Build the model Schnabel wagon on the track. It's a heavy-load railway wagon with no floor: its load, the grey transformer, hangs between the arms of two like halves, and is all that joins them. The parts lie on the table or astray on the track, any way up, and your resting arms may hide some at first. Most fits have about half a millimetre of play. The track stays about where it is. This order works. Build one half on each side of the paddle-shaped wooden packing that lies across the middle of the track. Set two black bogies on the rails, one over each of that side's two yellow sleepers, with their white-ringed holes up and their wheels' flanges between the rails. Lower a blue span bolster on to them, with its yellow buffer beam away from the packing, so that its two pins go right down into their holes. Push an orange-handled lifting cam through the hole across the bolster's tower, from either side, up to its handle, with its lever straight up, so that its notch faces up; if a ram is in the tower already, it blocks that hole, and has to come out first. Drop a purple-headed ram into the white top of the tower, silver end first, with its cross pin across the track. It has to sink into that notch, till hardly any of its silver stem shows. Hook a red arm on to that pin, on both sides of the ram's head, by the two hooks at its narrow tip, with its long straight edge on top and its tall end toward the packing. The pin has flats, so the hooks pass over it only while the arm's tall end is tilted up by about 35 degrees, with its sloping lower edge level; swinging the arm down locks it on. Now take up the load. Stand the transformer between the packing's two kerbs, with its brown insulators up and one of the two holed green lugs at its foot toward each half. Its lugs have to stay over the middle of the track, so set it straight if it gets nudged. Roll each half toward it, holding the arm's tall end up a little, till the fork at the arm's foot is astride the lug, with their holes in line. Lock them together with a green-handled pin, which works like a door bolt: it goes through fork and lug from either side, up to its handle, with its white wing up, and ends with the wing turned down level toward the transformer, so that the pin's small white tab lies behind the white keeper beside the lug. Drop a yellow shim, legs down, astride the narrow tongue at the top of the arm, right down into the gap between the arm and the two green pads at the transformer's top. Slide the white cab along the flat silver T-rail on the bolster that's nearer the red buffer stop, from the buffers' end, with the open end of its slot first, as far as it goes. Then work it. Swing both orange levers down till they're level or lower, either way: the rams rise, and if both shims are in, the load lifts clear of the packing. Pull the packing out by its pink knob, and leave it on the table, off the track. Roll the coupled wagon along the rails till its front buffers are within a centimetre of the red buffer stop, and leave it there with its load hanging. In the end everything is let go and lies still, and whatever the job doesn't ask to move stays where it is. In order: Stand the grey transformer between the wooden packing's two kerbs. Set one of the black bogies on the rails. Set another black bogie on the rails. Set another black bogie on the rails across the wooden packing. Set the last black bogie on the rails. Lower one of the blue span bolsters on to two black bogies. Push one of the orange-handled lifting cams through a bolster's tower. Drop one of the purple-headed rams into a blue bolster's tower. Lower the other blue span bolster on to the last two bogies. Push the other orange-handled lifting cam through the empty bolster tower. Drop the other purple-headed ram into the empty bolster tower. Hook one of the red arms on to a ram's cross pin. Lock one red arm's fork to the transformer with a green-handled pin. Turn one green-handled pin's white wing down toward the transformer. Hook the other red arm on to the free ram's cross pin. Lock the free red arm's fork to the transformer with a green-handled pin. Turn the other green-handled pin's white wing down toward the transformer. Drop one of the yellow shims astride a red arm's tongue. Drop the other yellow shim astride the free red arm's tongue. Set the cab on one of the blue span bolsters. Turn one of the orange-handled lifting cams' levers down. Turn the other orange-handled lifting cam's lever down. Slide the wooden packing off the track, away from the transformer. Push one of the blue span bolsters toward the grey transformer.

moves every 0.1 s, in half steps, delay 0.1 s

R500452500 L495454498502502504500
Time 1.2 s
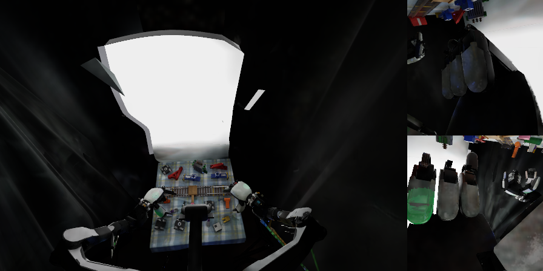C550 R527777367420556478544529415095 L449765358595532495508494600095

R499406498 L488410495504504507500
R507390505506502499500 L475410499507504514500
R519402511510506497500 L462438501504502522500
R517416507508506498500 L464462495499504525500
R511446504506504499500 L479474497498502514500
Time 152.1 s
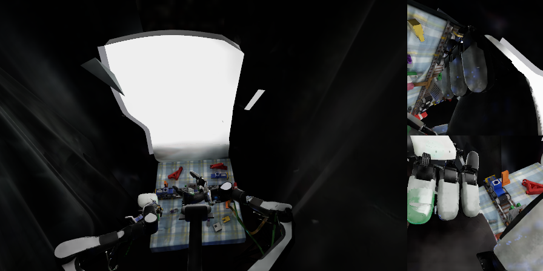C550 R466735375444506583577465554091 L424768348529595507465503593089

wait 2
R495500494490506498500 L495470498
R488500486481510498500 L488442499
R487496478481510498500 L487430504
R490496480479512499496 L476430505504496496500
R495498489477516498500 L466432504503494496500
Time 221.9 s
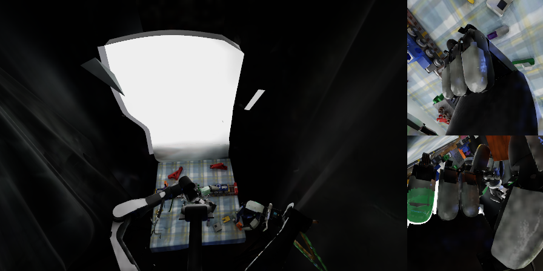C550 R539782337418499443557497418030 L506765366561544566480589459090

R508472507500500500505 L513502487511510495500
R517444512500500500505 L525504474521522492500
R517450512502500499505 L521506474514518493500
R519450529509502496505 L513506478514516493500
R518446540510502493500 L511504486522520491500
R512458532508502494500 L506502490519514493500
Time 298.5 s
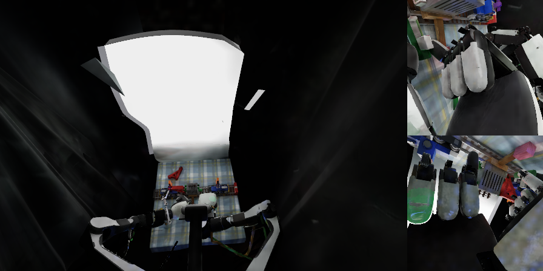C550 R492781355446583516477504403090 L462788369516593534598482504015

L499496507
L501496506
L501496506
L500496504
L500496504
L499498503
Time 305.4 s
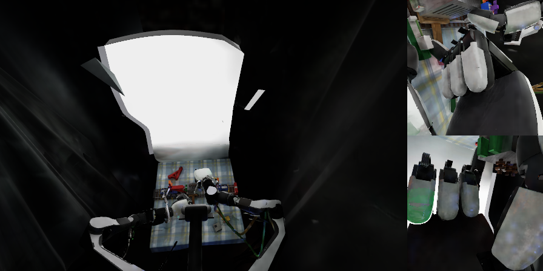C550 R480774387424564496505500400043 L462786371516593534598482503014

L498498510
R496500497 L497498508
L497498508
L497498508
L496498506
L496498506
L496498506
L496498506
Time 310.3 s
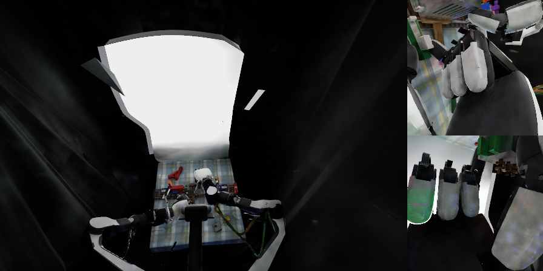C550 R480774387423564496505500400043 L462787370514593535598483504014

L504496500
L504498500
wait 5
L504498500
L501500502
L498502505
L495500507
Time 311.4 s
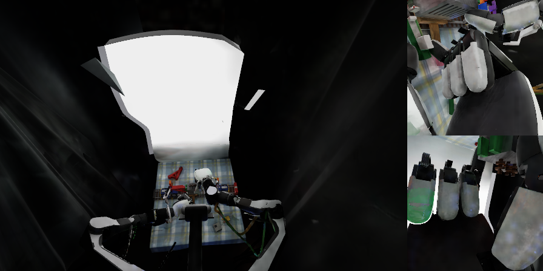C550 R480774387423564496505500400043 L464786370516592535598482504014

L493498508
L496500506
L499502507
L498504505
L496504504
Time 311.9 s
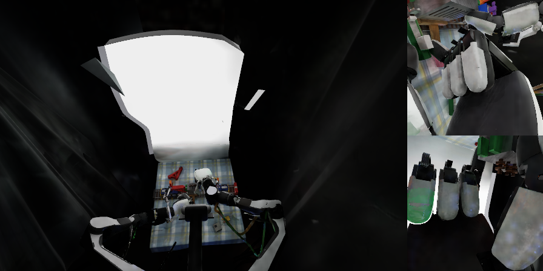C550 R480774387423564496505500400043 L464786371516593534598482504014

L494500505
L493496508
L495498507
L497500508
L499502507
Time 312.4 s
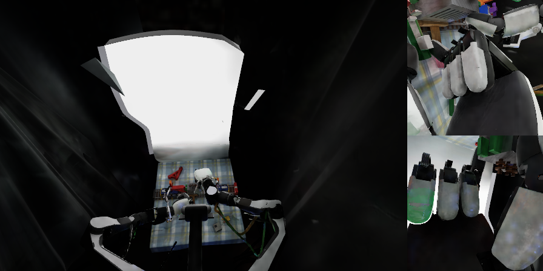C550 R480774387423564496505500400043 L463786372516593534598482504014

L498502505
L497500504
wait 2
L496500504
L495502507
L495502512
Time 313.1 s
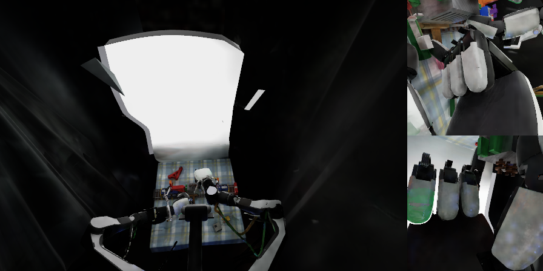C550 R480774387423564496505500400043 L463786373516593534598482504014

L496504513
L498502514
L499502512
L497500513
L496500511
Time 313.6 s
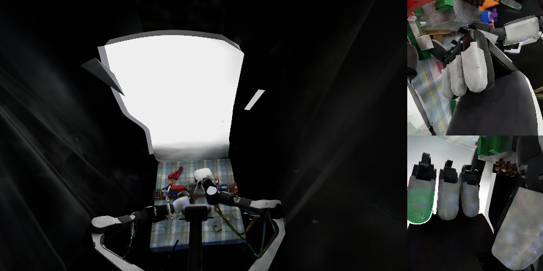C550 R480774387423564496505500400043 L463786375516592535598482504014

L497500508
L498500505
L497500504
L497500504
L497500504
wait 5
L498500501502500499514
L498500501502500499513
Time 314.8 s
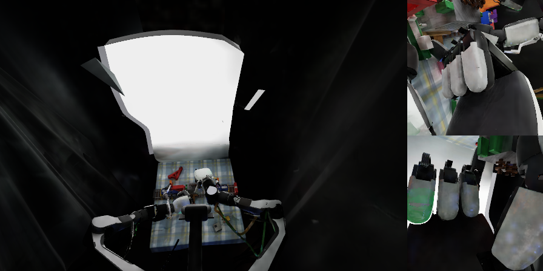C550 R481774387423564496505500400043 L463786376516592535598482503014

L498500501500500500510
L499502498498500501506
L503502496500502500506
L502502495500502500505
L502502495500500500505
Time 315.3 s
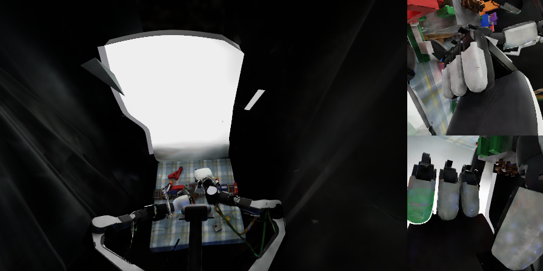C550 R481774387423564496505500400043 L463786377516592536598481504018

L503502496
hold
hold
hold
R499498498500500500522
R500498500500500500522
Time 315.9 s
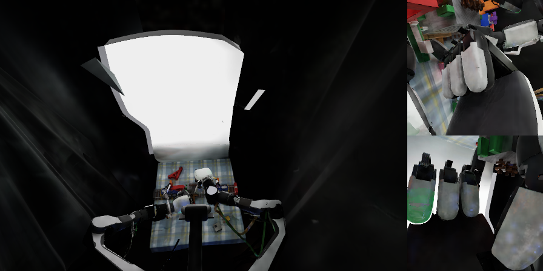C550 R480774387424564496505500400043 L463786377516592536598482504018

R500500500500500500515
R502498504502502499510
R502498504502502499507
R502498504502500499506
R501498502500500500505
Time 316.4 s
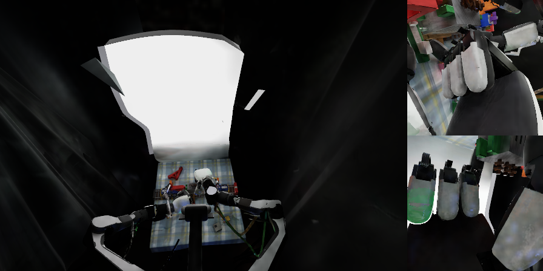C550 R480774387423564496505500400053 L463786377516592536598481504018

R501500502500500500505
R501500502500500500505
R500500500500500500505
R500500500500500500505
R500500500500500500505
R500500500500500500505 L494470487
R500500500500500500505 L488440475
L462434483
L436446498
L419458507
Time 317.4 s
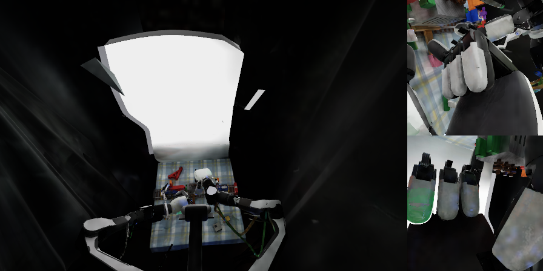C550 R480774387423564496505499400054 L459777372518592535598480503018

L439474508
L439482508
L431488505
L418488505
L435490508
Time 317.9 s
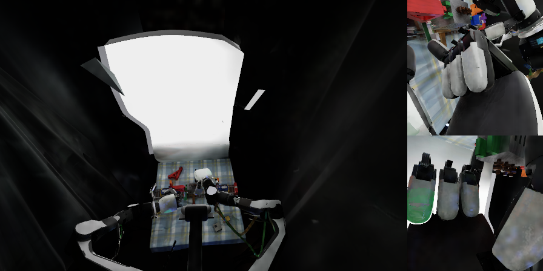C550 R480774387423564496505499400054 L444773373517592535598481503018

L436492507
L431494505
L419496504
L436496507
L438496506
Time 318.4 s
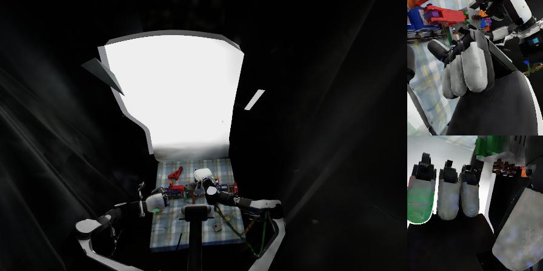C550 R480774387423564496505499400054 L429772374516592536598482504018

L432500503
L423502503
L444502504
L457506504
L462508501
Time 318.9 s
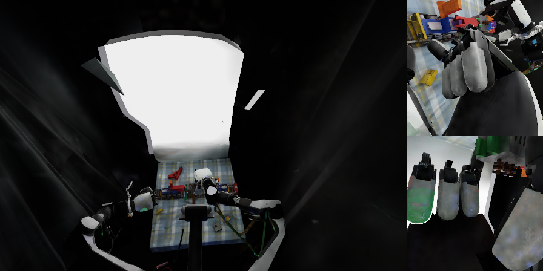C550 R480774387423564496505499400054 L416772374516592536598481504018

L462510501
L468508503
L476506501
L480504501
L482504500
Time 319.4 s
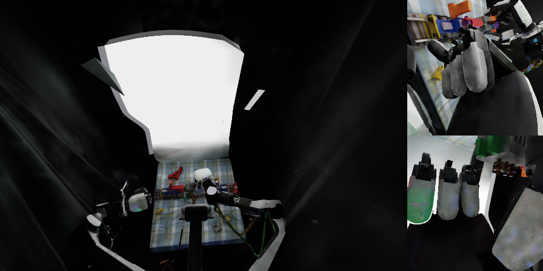C550 R480774387423564496505499400054 L409773374516592535598482504018

L483504502
L485504501
L485504501
L489502501
L496502500
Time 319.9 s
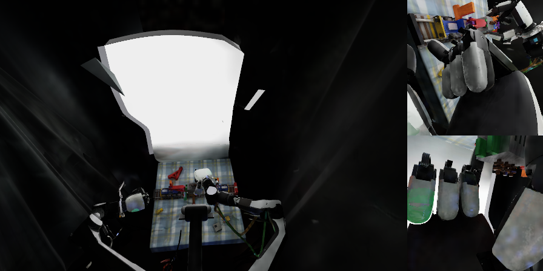C550 R480774387423564496505499400054 L405774375515592536598482504018

hold
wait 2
R500470500
R500440500
R495444503
R483456488508500494500
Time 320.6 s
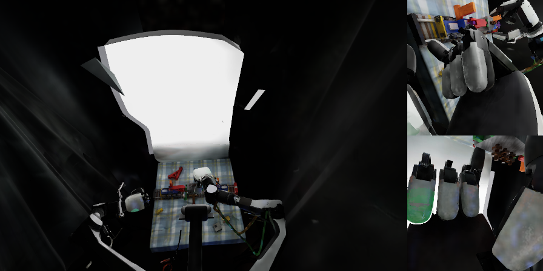C550 R479767387424564495506500400054 L405774375516592536598482504018

R469464469513498480500
R467474470507498487500
R450482462509494487500
R455494460514494475500
R453504454518494469500
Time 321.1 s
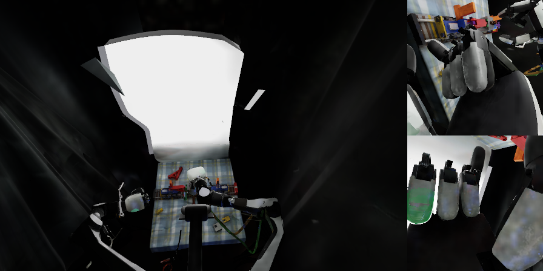C550 R475762381437577503506509401054 L405774375516592536598482504018

R440510443516490470500
R442518446515492472500 L510472502495498498514
R446522451514494475500 L520444504491494496514
R459518462511494481500 L520434508496494497512
R458530461510494479500 L524438513495488494526
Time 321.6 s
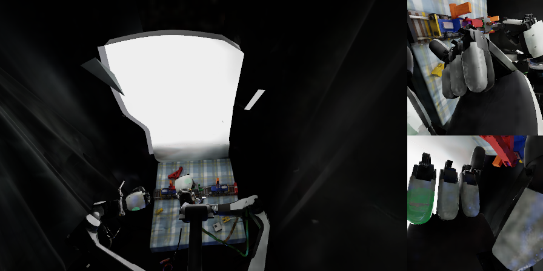C550 R464765371455589511515520403054 L408768375517593531598480507026

R457542459513494473500 L534446510487482491524
R465538466510496479500 L530460510491488491519
R469552469504496491500 L532464511491488491528
R482564482504498494500 L535470512484482490524
R496552493502500495500 L530474512489486492518
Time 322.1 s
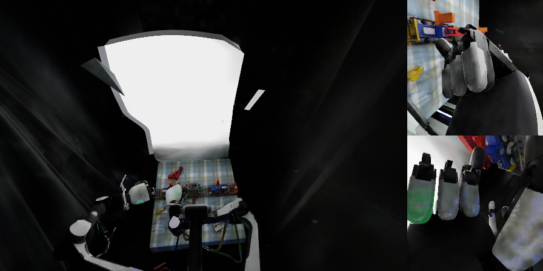C550 R458775366467593518521526406054 L415761377520596519594475523055

R510548502 L535474512491486491526
R519542515 L543480510483482488523
R519528515 L556478514481478485529
R515516508 L559482515484480486523
R507502505 L544488512489488492516
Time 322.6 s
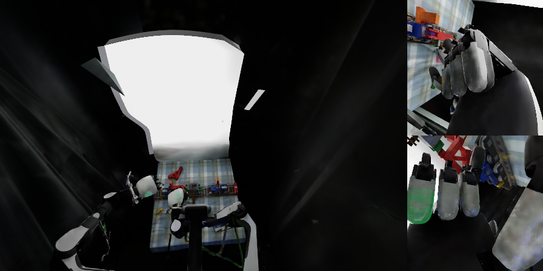C550 R460784366468593517522524405054 L425757379528596508586471542083

R503498505 L538492510493492495510
R502498504 L536494509496494496507
R502498504 L533494508496494496506
R502498504 L529496504496496497505
R502498504 L522496504
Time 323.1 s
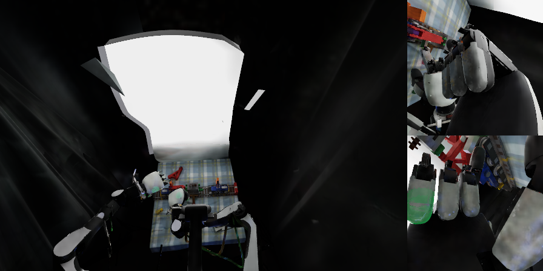C550 R460783366468593517522524405054 L432756381531595505583471548089

R502500504 L521498503498498496500
L520498504
L520498504496498497500
L520496504496498497500
L513496503
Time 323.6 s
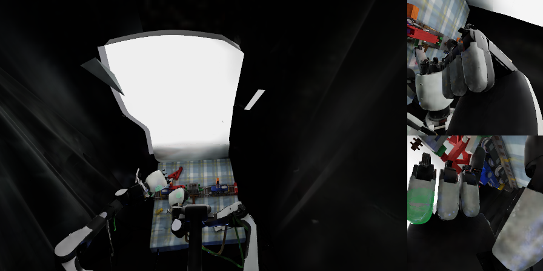C550 R460783367468593517521525405054 L436756382532595503581471551089

L507498501
hold
hold
R500506500
R499514498
R507504501
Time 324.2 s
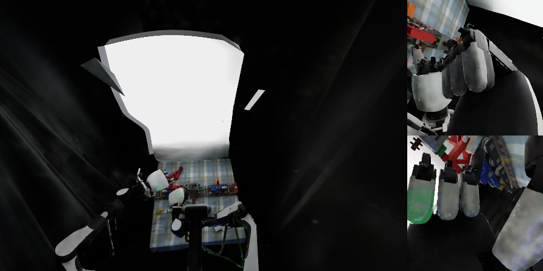C550 R460783368468593518521526406054 L437756382533594503581471551089

R516492501
R520488499
R526488503
R525494501
R528498502
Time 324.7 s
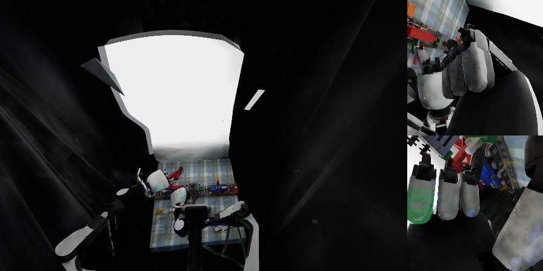C550 R464782367468593517521525406054 L437756382533594503581471551090

R527504500
R527506500
R526512498
R521512498
R517512498
